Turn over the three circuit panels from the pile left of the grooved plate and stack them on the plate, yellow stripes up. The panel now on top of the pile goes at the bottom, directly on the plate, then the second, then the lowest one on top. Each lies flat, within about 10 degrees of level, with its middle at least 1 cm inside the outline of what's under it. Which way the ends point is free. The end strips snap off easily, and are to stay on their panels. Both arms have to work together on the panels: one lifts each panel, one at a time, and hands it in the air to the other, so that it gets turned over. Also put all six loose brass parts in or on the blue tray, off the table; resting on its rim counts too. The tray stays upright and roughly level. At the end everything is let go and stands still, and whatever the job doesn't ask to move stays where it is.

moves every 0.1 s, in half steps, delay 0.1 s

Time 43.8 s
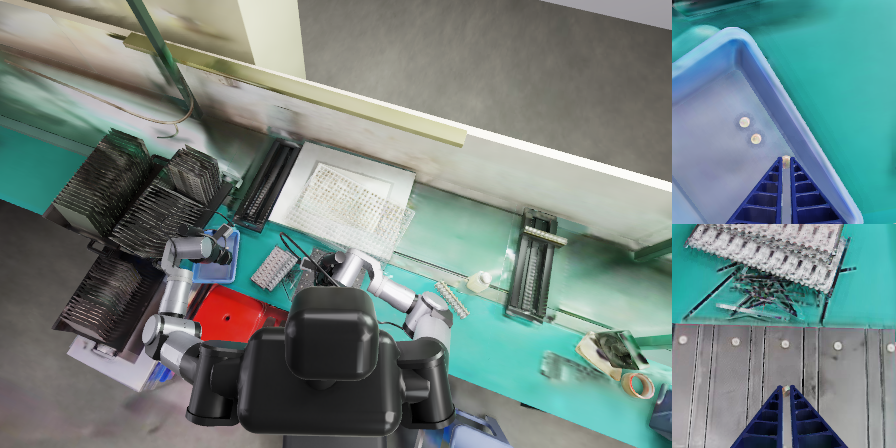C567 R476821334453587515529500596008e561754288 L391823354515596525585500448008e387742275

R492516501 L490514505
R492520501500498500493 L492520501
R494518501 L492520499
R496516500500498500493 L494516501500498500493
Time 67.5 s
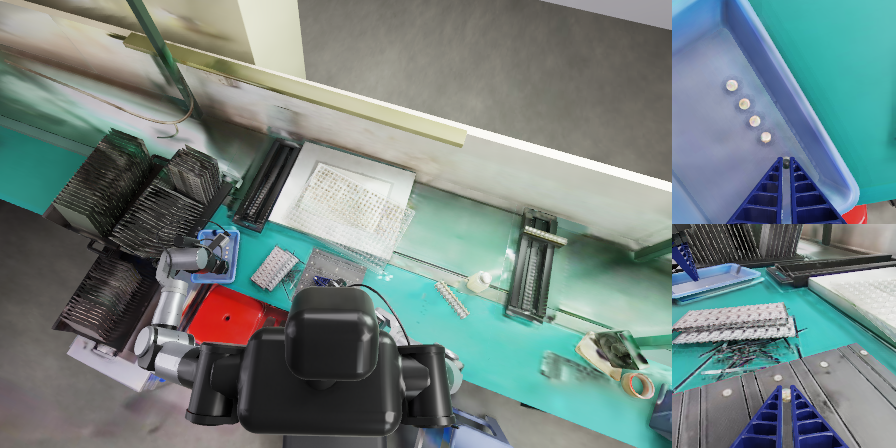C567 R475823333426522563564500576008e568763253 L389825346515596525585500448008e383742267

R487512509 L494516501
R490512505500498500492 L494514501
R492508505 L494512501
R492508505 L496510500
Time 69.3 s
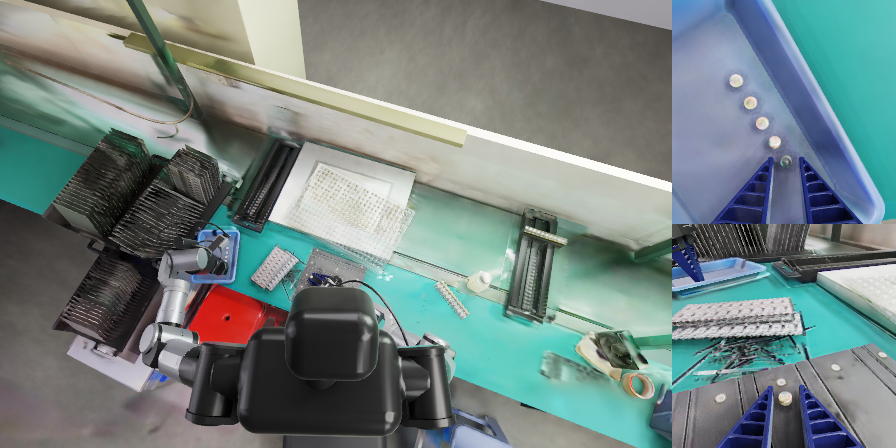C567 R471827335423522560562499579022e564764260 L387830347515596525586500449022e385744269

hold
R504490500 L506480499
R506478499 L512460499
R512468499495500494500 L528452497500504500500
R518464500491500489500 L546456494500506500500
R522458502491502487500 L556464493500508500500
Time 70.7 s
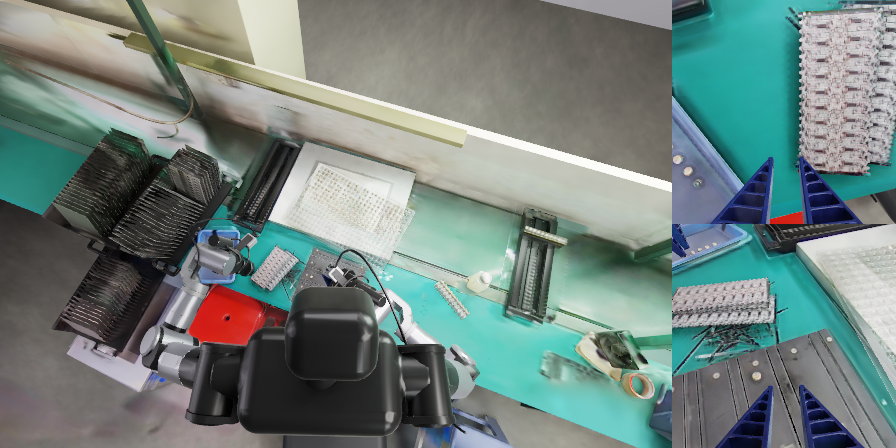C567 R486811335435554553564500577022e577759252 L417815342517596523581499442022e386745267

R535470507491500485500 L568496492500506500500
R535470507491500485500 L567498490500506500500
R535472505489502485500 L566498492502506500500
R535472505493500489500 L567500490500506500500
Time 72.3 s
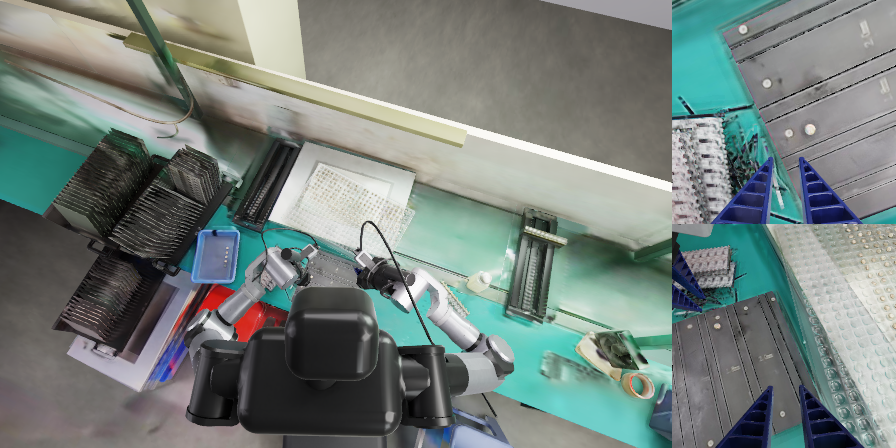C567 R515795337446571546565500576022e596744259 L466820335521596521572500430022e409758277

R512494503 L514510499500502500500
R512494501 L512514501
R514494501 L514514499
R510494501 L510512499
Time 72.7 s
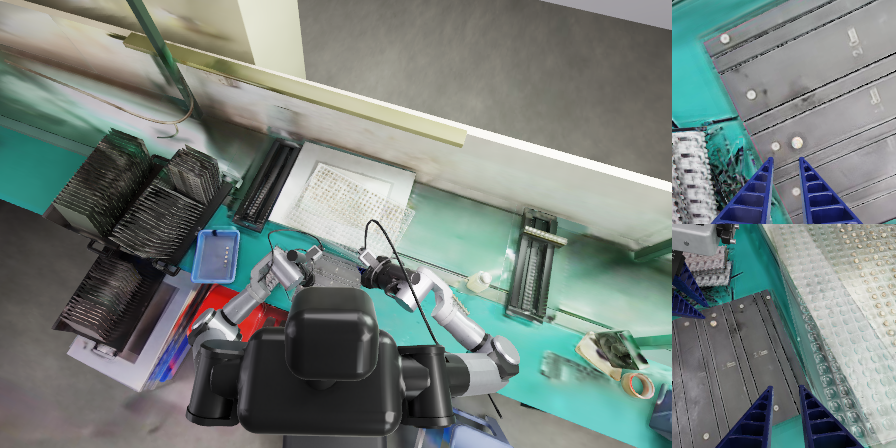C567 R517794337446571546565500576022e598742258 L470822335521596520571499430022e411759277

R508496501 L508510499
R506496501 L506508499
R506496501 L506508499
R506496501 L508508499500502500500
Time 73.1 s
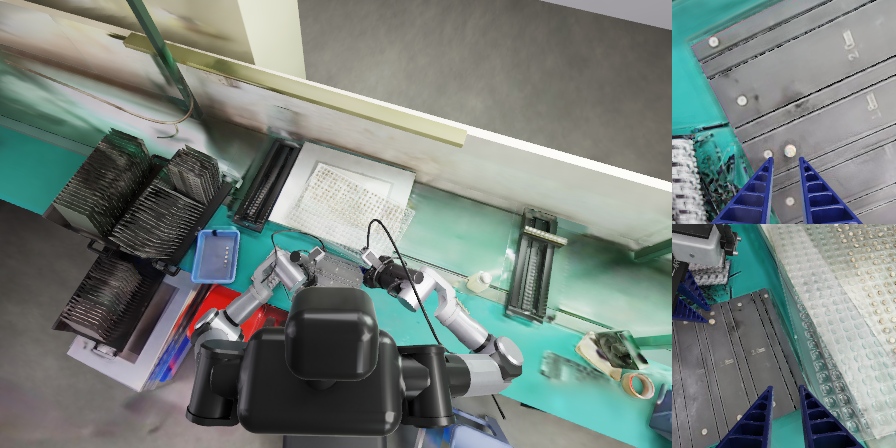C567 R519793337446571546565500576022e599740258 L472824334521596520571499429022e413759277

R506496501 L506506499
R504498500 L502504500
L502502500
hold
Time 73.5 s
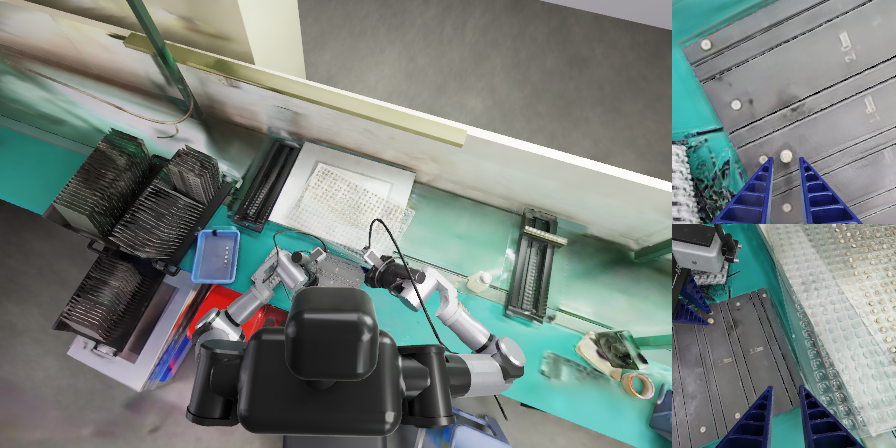C567 R520792337446571546565500576022e600739258 L473826334521596520570499429022e413759277

hold
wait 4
L500504500
L500508500
L500512500
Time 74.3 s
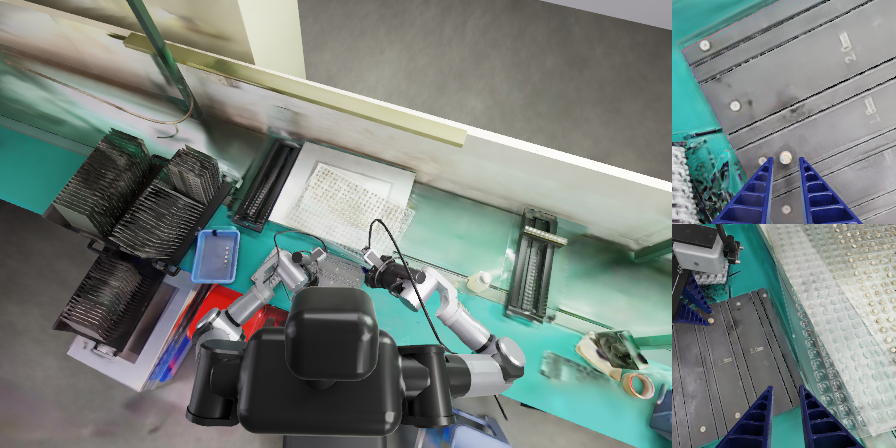C567 R520792337446571546565500576022e600739257 L473826334521596520570499429022e414760277

L500512500
L500510498
L500506498
hold
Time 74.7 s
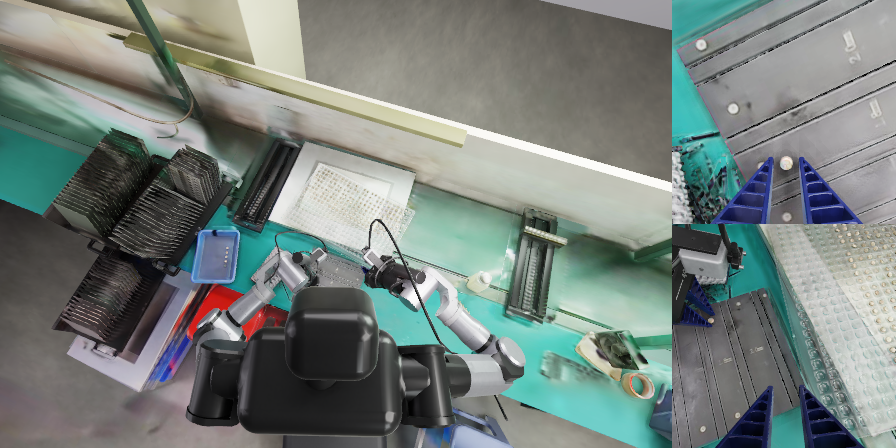C567 R520792337446571546565500576022e600739257 L473828335521596520570499429022e414760277

hold
hold
L500502498500500500478
L500500500500500500478
L500500500500500500490
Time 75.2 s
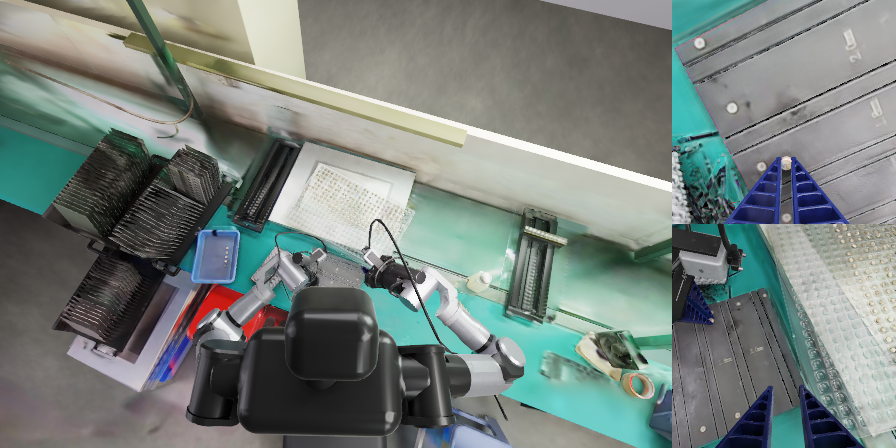C567 R520792337446571546565500576022e600739257 L473828334521596520570499429009e414760277

L500500500500500500493
L500500500500500500493
L500500500500500500493
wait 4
L486484501
L472468503500498500493
L453466509500496500493
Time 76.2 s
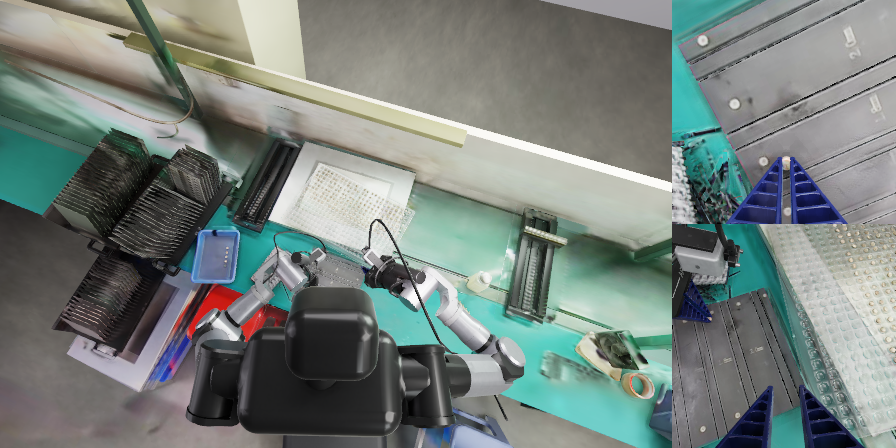C567 R520792337446571546565500576022e600739257 L471826334521596520570499429008e413759277

L442472508500494500493
L432478508500494502493
L432482506500494500493
L431486509500494500493
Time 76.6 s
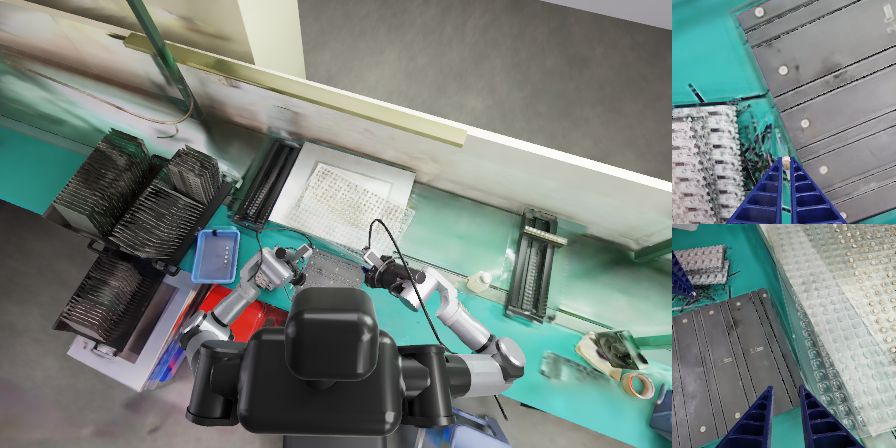C567 R520792337446571546565500576022e600739257 L459821336520596521573500432008e405756275

L432488508500494500493
L432490508502494500493
L432492508502494500493
L432494506500494500493
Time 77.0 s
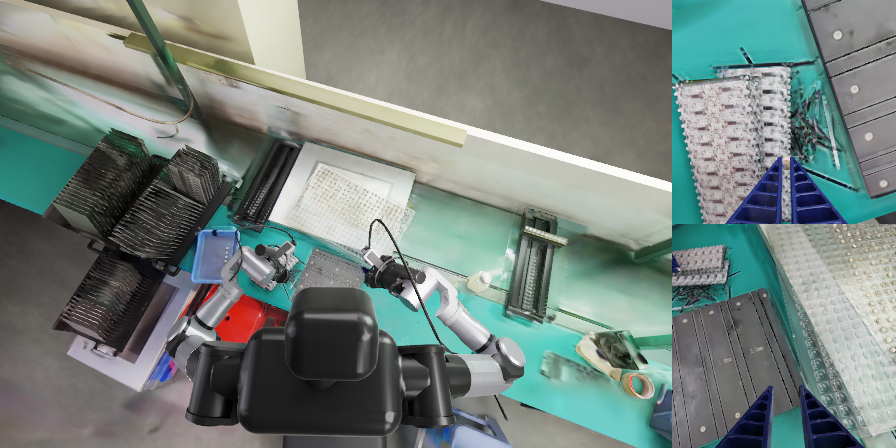C567 R520792337446571546565500576022e600739257 L445819338519596522576500435008e397753271

L431494509500494500492
L427496509500494500492
L429498509500494500492
L428500507500492500492
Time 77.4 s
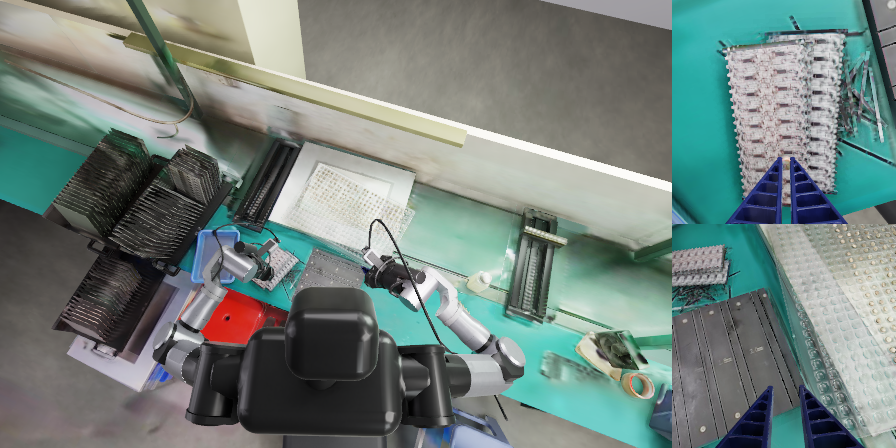C567 R520792337446571546565500576022e600739257 L433818339519596523577500437008e391750268

L428500507500492500492
L428502507500494500492
L428502507500494500492
L428504507500492500492
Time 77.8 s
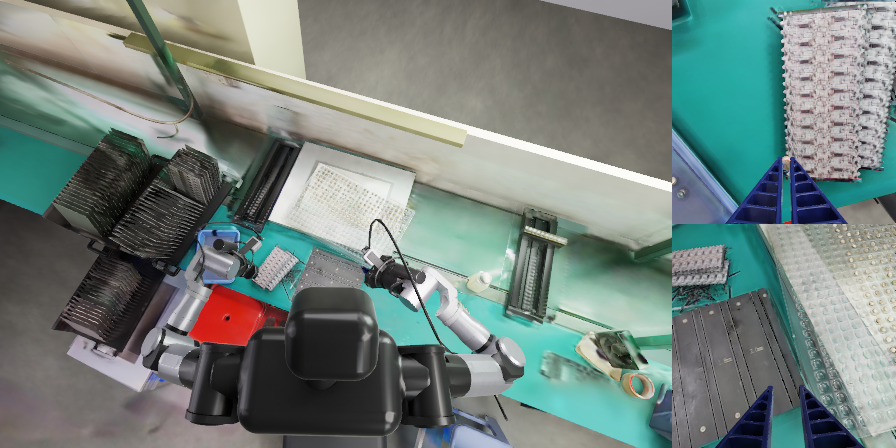C567 R520792337446571546565500576022e600739257 L417818341518595524580500440008e386745265

L429504509500492500492
L428508507498494500492
L430508507500494502492
L431510509500492502492
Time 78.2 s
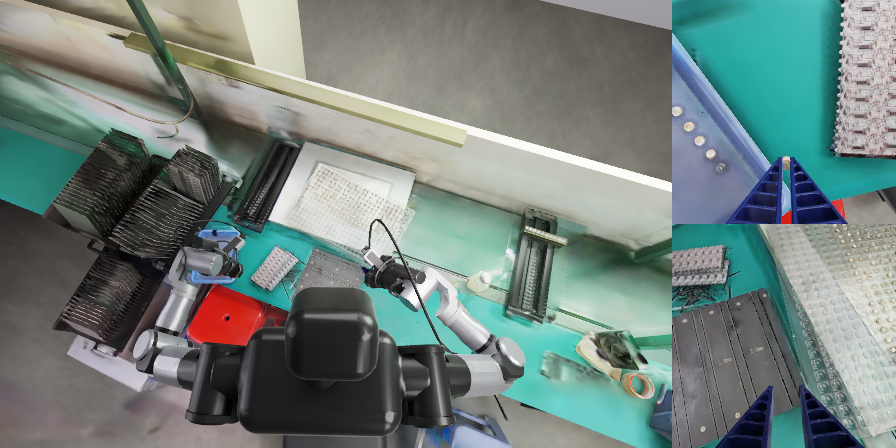C567 R520792337446571546565500576022e600739257 L403820342517596524583500444008e383743264

L432514506500492500492
L458508506
L464510505
L463512508500498498492
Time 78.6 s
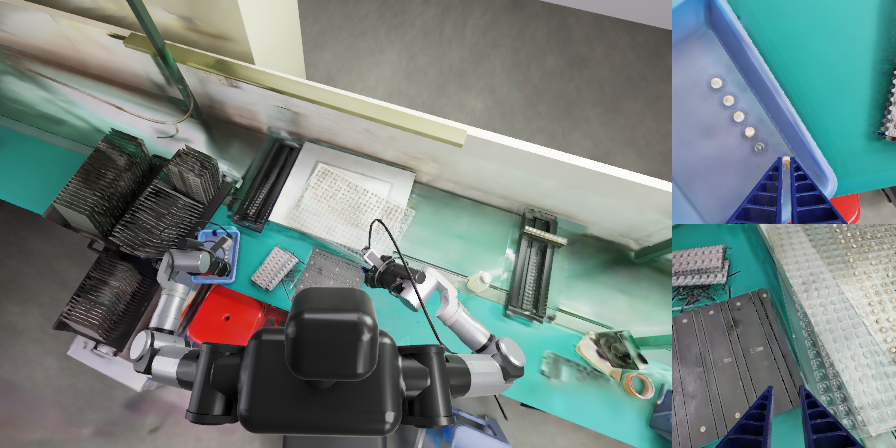C567 R520792337446571546565500576022e600739257 L391822343516596525585500447008e382741264

L460514504500494500492
L476506504
L486510503
L486514503
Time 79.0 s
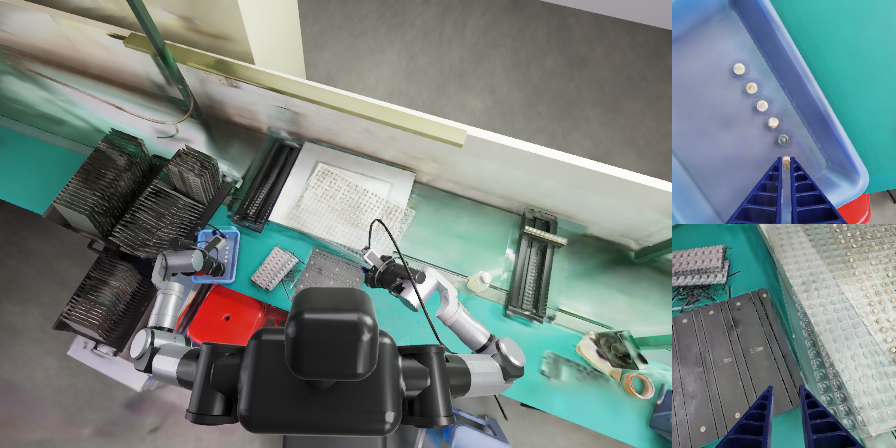C567 R520792337446571546565500576022e600739257 L385825344515596525586500448008e382741266

L490516503
L492512503500498498493
L494510503
L494508503
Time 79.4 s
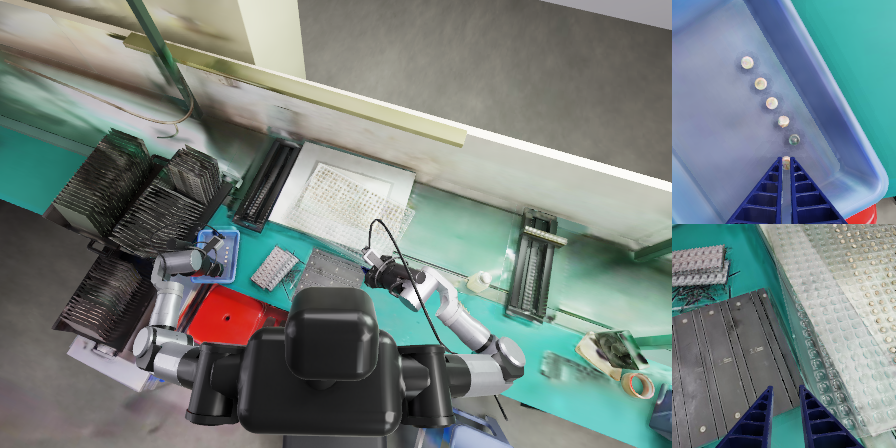C567 R520792337446571546565500576022e600739257 L383828344515596525586500449008e383742267

L496508502
L496508502
L496508502
hold
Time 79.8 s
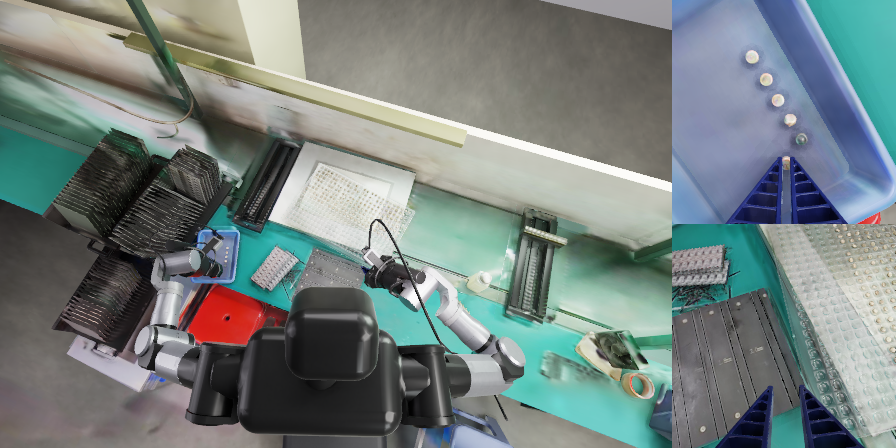C567 R520792337446571546565500576022e600739257 L382830345515596525586500449008e383742268

hold
hold
hold
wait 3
L500498500500498500540
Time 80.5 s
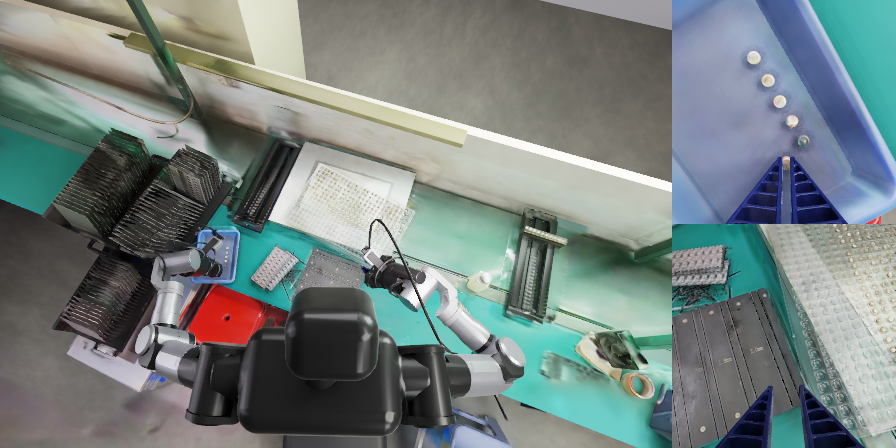C567 R520792337446571546565500576022e600739257 L382830345515596525586500449008e384742268

L500498500500498500540
L500494498500500502540
L498490498500500502540
L500474498500500500536
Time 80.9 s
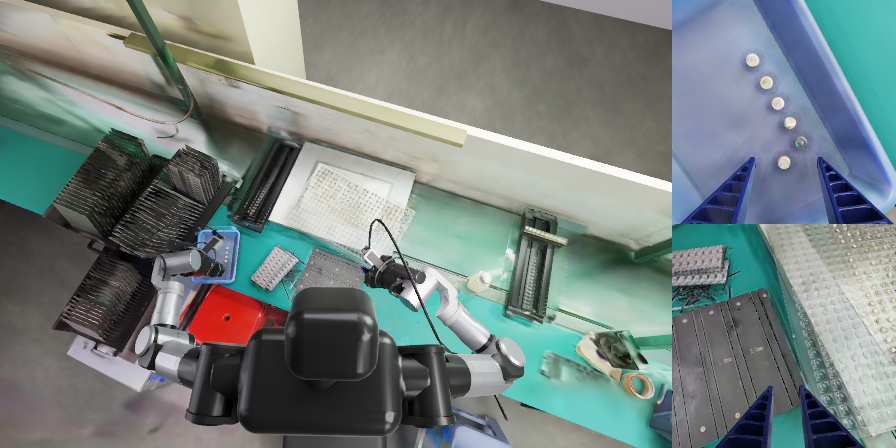C567 R520792337446571546565500576022e600739257 L382830345515595526586500450051e383742268

L502458498500500500521
L518450500500500500507
L534450499
L546460498498504498500
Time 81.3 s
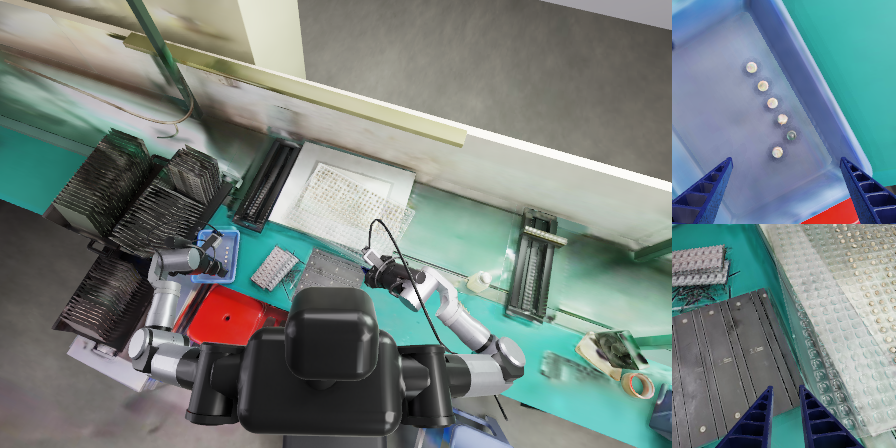C567 R520792337446571546565500576022e600739257 L385821345516595525587499450087e381740266

L550470495496506498500
L558478496498504496500
L560484498498504496500
L564492496
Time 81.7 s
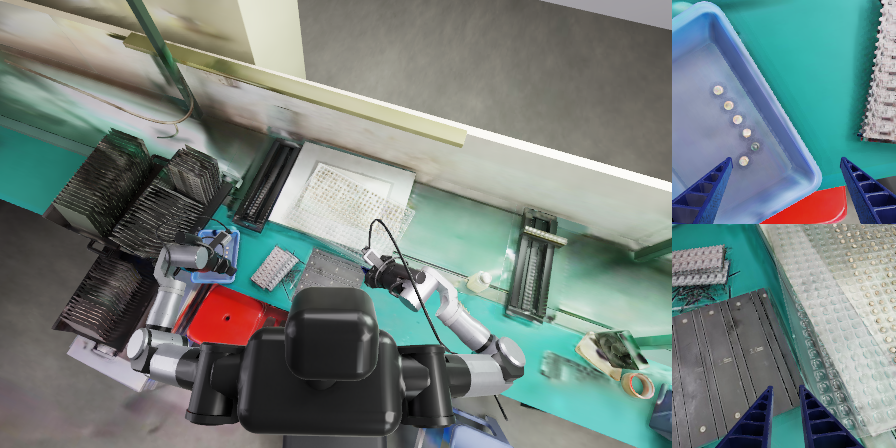C567 R520792337446571546565500576022e600739257 L396816344518596523585496448087e381740266

L564496496498504498500
L564502494498506496500
L562504496498504496500
L564508496498504496500
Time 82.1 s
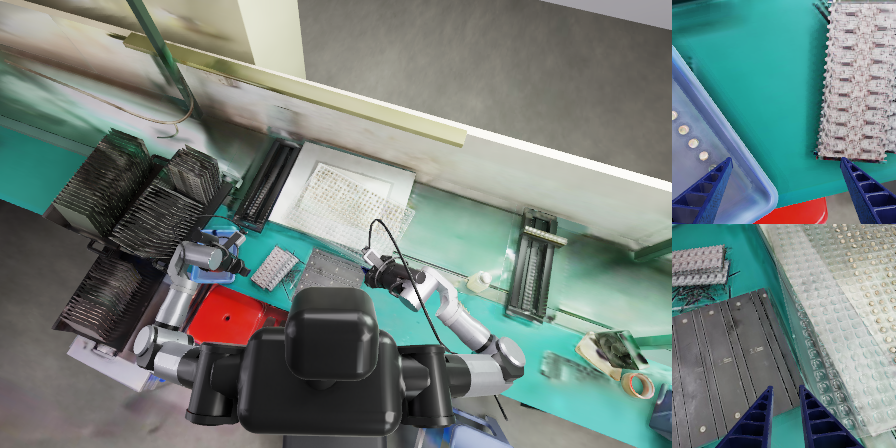C567 R520792337446571546565500576022e600739257 L409815343521596520584493446087e383742267

L562510496498504496500
L536506497
L530508499498502500500
L532512499498502500500
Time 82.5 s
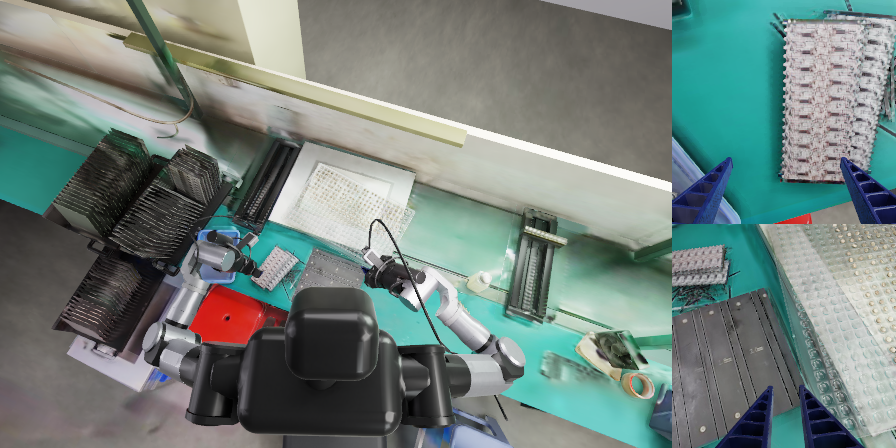C567 R520792337446571546565500576022e600739257 L420817342524595518583490445087e387745269

L536512497
L518506498498502498500
L516508498
L512512499
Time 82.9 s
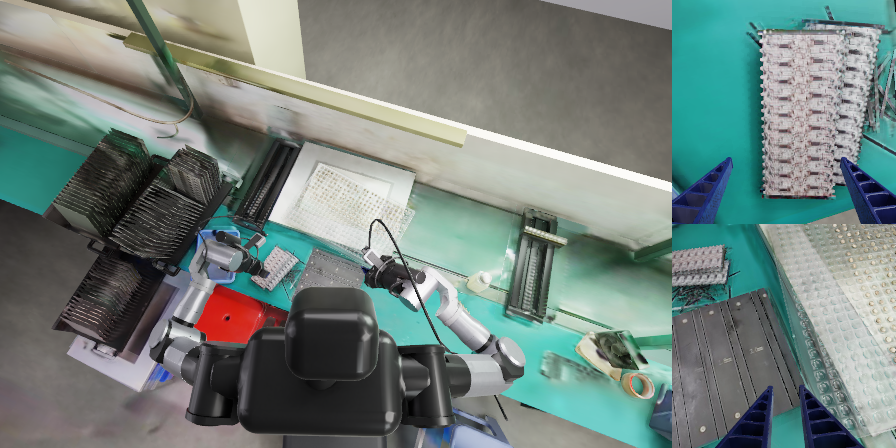C567 R520792337446571546565500576022e600739257 L425819342525595517582488443087e389747271

L512514499
L508510501
L508508499498500498500
L508508499
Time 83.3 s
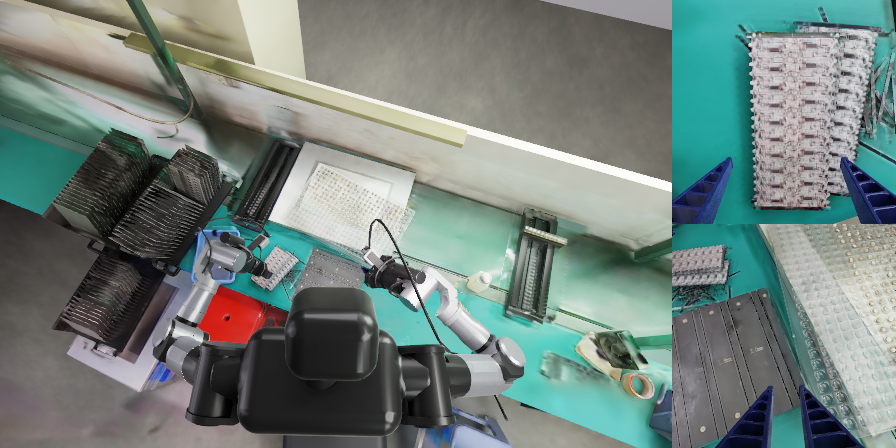C567 R520792337446571546565500576022e600739257 L428821342526595516581488443087e391748271

L508508499
L508508499
L504506500
hold
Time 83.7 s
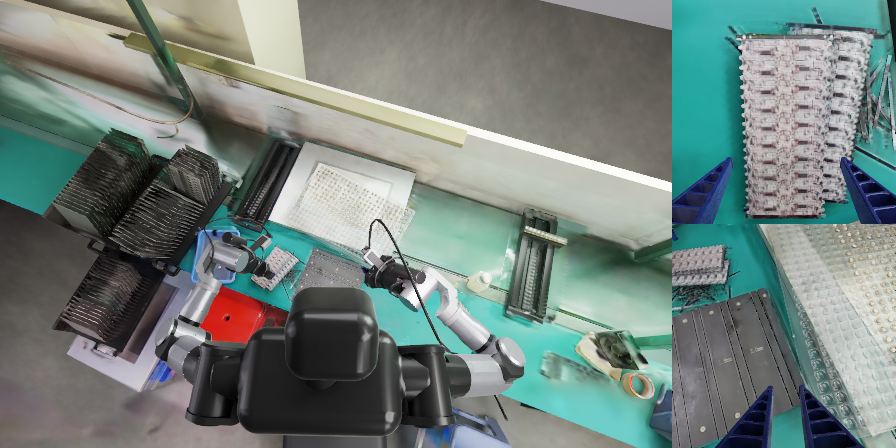C567 R520792337446571546565500576022e600739257 L430823341527595515581487443087e392749272

hold
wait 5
L500508500
L500514500
L502514500
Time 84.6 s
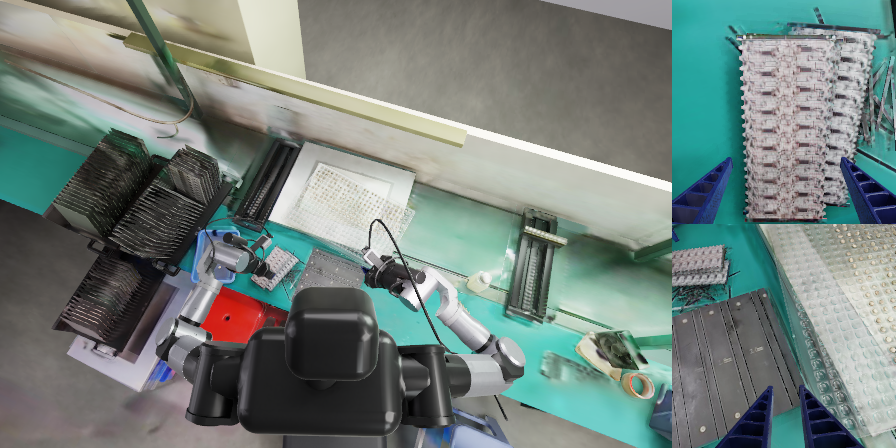C567 R520792337446571546565500576022e600739257 L430824342526595516581487444087e392749272

L502512500
L502512500
L500510500
L500510500
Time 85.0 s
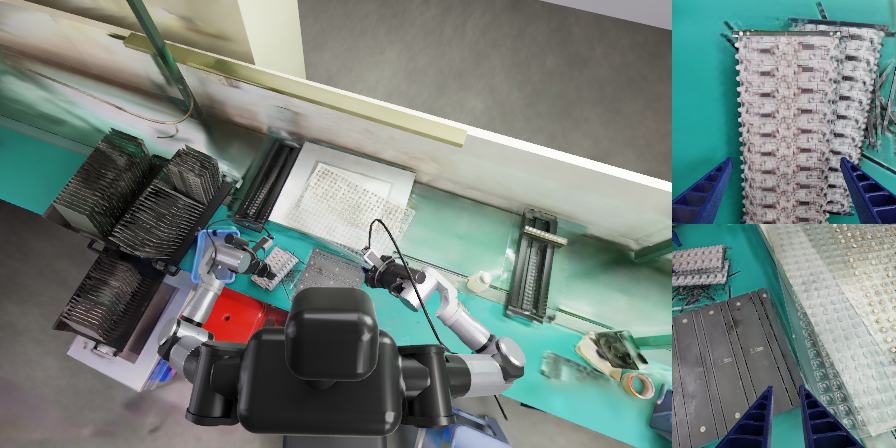C567 R520792337446571546565500576022e600739257 L430827341526595516581487444087e393750272

L500506500
hold
hold
hold
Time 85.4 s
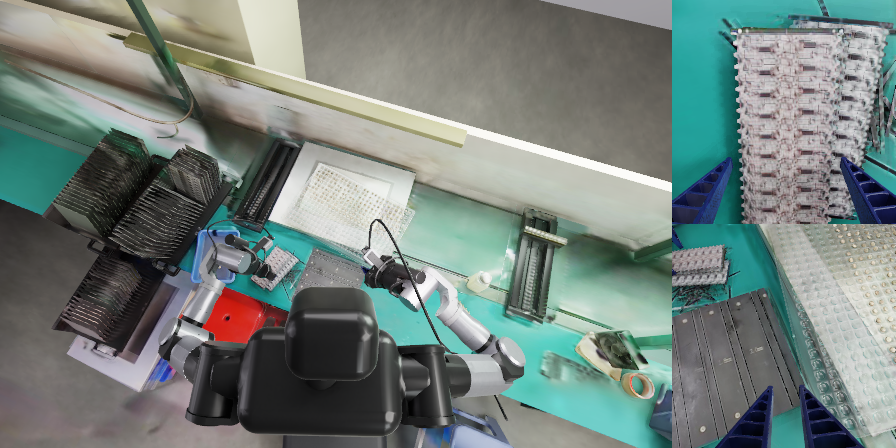C567 R520792337446571546565500576022e600739257 L430828341526595515581487444087e394751272

L500500500500502500460
L500500500500500500460
L500500500500500500460
L500500500500500500460
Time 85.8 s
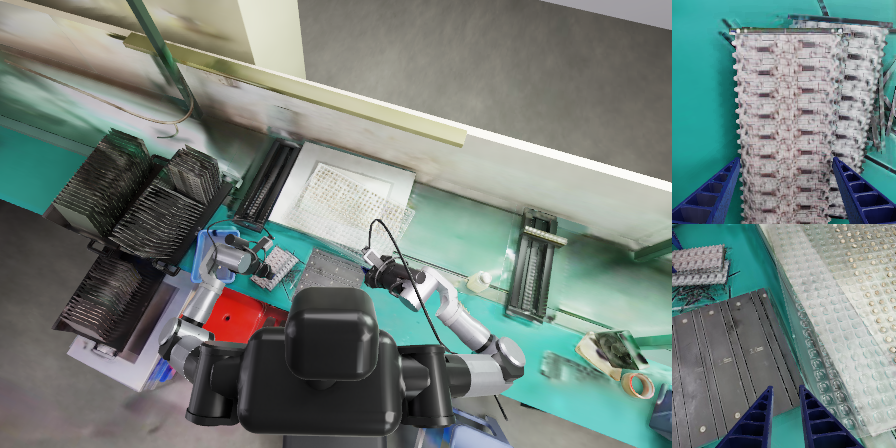C567 R520792337446571546565500576022e600739257 L430828341526595515581487443074e394750272

L502500500500500500460
hold
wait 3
R492498503491506511540 L506480499498498496490
R484496506482510520540 L510460499495498492490
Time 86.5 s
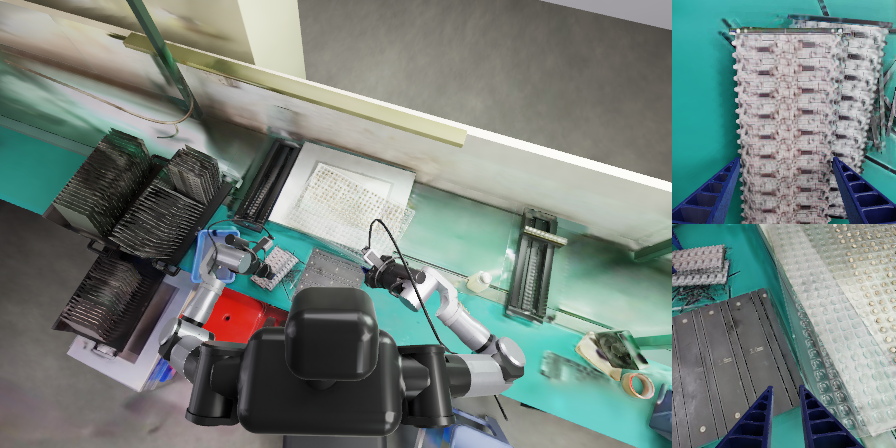C567 R520792337445570545565502576029e600739258 L431828341527595515581486444074e393750272

R483494512478512524540 L516450504494492480490
R481492512478512524532 L522452502489486471490
R483494512480514522520 L524458500487486469490
R483494512480514522507 L530460501487486469490
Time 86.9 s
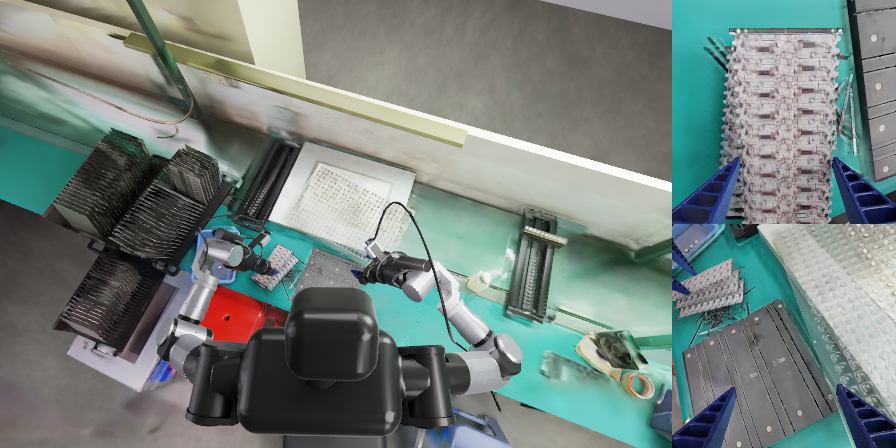C567 R516791338437567539569525568082e598741260 L436818341541591511581469450074e393749273

R481494510478512524500 L536462501485486469490
R481494512478512524500 L538464500485486469490
R483496512480512524500 L540466500487484469490
R483496510480512524500 L540468500487484469490
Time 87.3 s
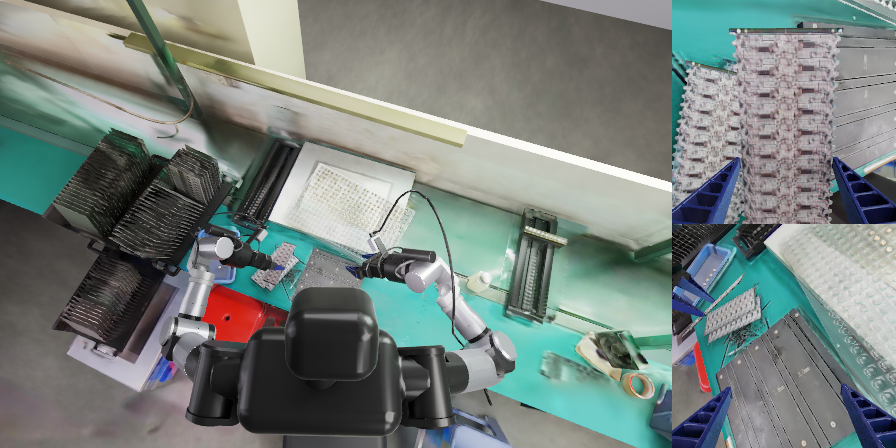C567 R512790339429561535568547556086e596743262 L444810341560580507576446463074e394750275

R483496510478512522500 L542470498485486467490
R481494510478514522500 L542472498485486467490
R481496510478514524500 L542472500487486467490
R481496508480512524500 L542472498487486469490
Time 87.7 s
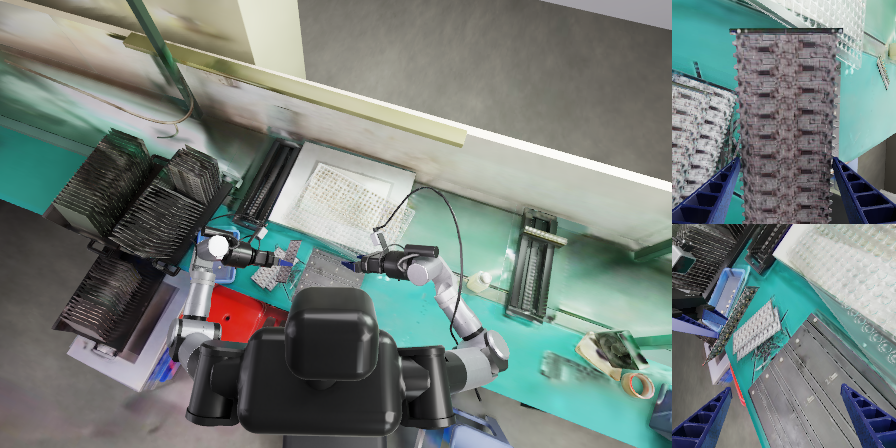C567 R507789341422554532563566541086e593746263 L454804340577564507563426476074e398753274

R483498510480512524500 L544474498485484469490
R483496508478512524500 L546476498485484467490
R483498508478512522500 L544478498485486467490
R480496506478512524500 L544476498485486467490
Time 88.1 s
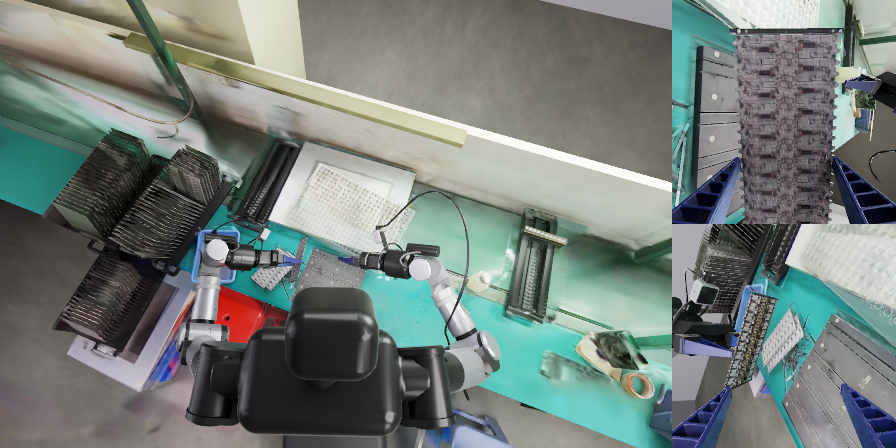C567 R504789342416545532553581524086e589750263 L464798340589545510546412491074e403757272

R480496506478512524500e469524495 L544476500485484469490
R482500506478512524500 L544478500485484469490
R480498506478512524500 L546478498487486467490
R482500504476512522500 L546480498487486467490
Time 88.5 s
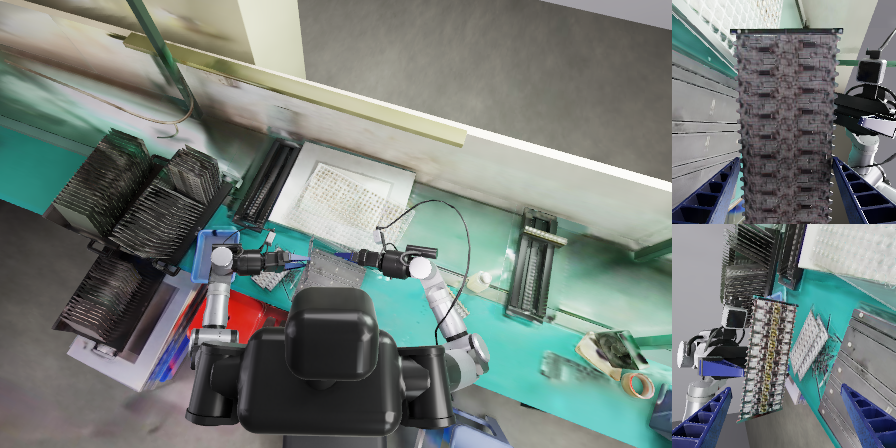C567 R499788343412534533538592507086e583754262 L474793340596524516524403504074e410761269

R490500503487508513500 L524490500492492481490
R492500503489506513500 L518490500493492485490
R488498503485508515500 L526484502490490481490
R488500501485508513500 L528488497490492481490
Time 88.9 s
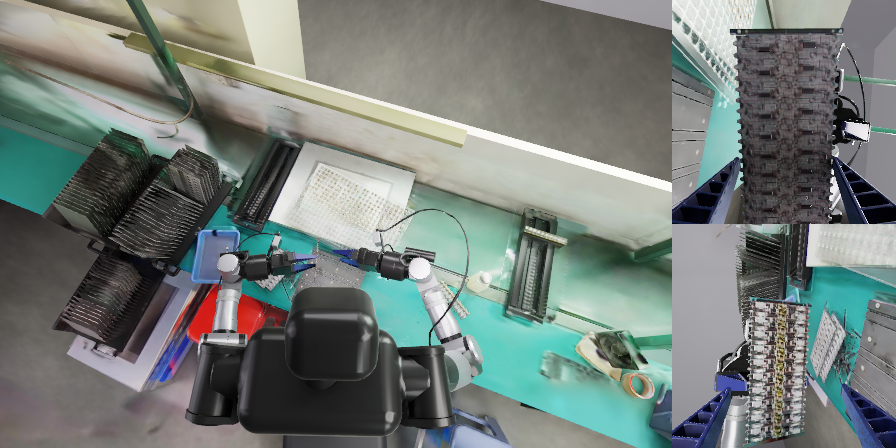C567 R497787344410527535527596494086e580757261 L481790339597510521508401512074e415764266

R492500503493504509500 L512492501495494488490e495500492
R494500501495504507500 L510496501497494490490e489500493
R494498501493504509500 L514500497495496490490
R492498501493504509500 L514496497495496490490
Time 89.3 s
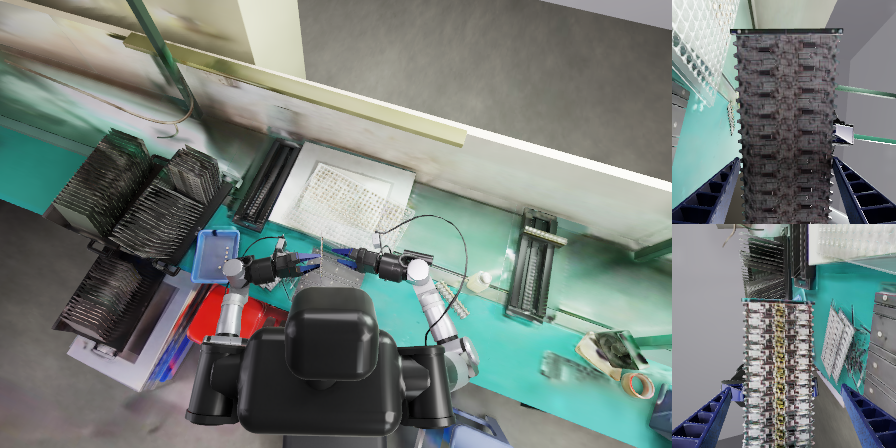C567 R495787344410524536521597487086e578758260 L485788339597502525497401516074e417765264

R494502501495502507500 L510496499497496492490
R496500500495502507500 L508496499497496492490
R496500500494502505500 L508496501495496492490e494498497
R496500500494504505500 L506496501495496492490e490498497
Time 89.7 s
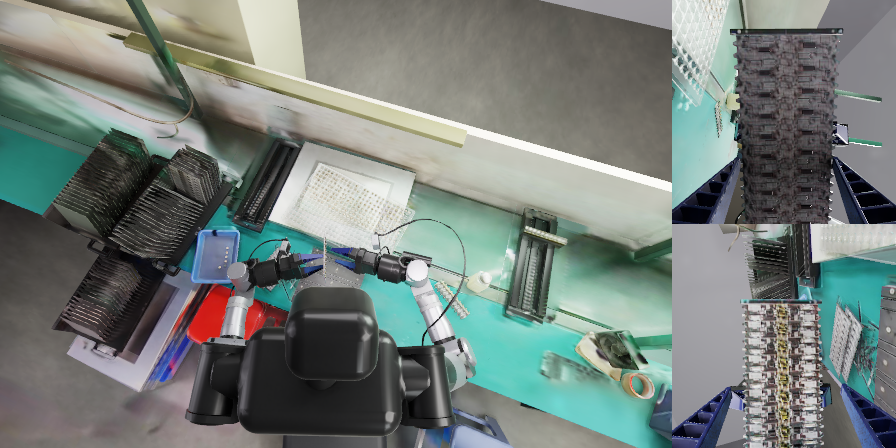C567 R494787344410521537516597483086e576759260 L488787339596496528491402519074e419765263

R494500501495504507500 L508500497
R496498500
hold
hold
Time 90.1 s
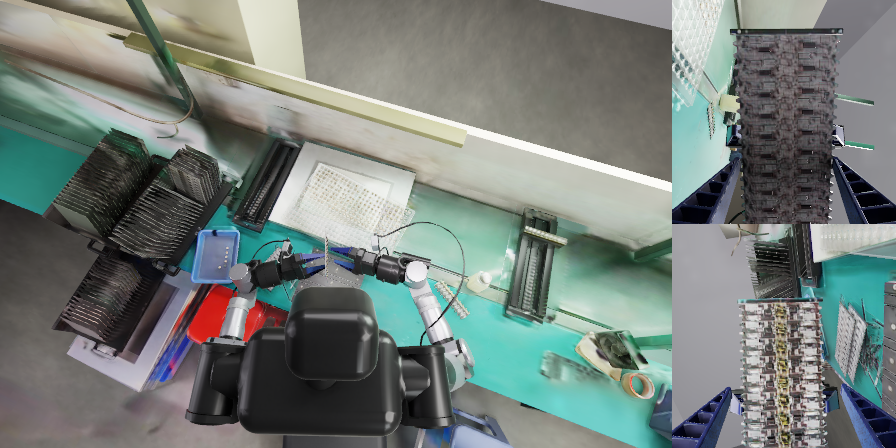C567 R493788344410520538513597480086e575759259 L489786339596495529488403520074e418765263

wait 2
R490500499
R484500500
R482500500
R484500500502498502500
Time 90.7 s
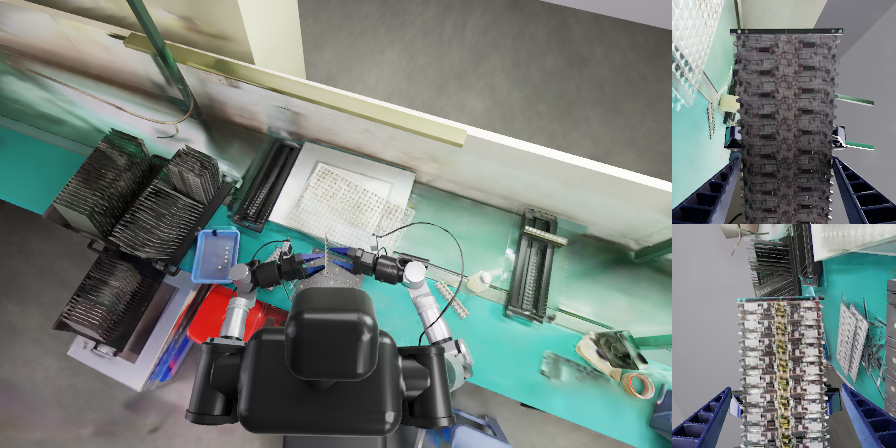C567 R492788344410519538512597480086e575760259 L489786339596495529488403520074e418765262

R486500499
R488502499
R486500501
R488500501
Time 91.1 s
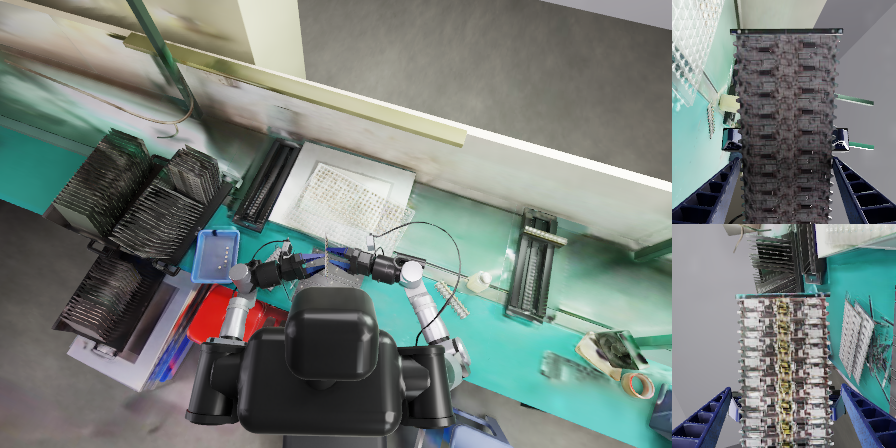C567 R489788344409518538512597481086e573760260 L489786339596494529488403520074e418765262

R494500501
hold
hold
hold
R498500500500500500460
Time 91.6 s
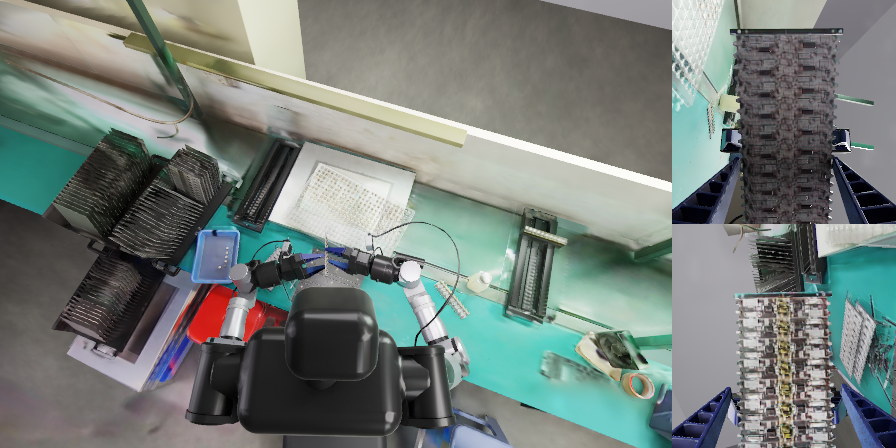C567 R488788344409518538512597481086e573760260 L489786339596494529488403520074e418765262

R498500500500500500460
R498500500500500500460
R500500500500500500460
R500500498500500500460
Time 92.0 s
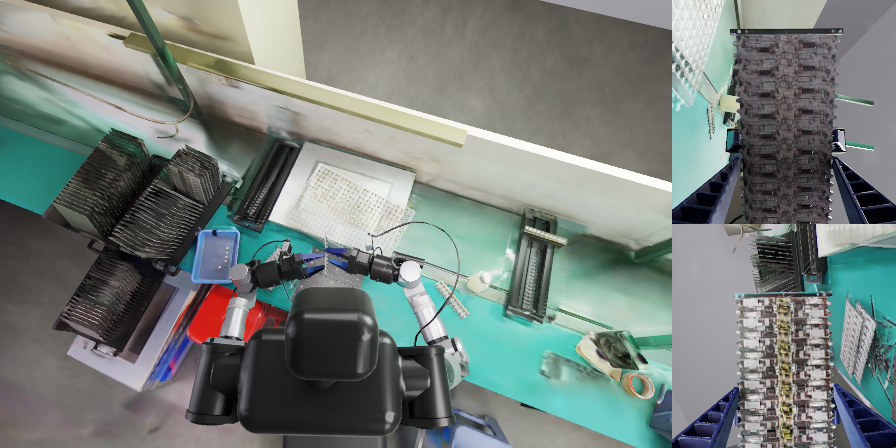C567 R488788344409518538512597481074e573760260 L489786339596494529488403520074e418765262

hold
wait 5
L500500500500500498514
L500500500500500498513
L500500500500500500511
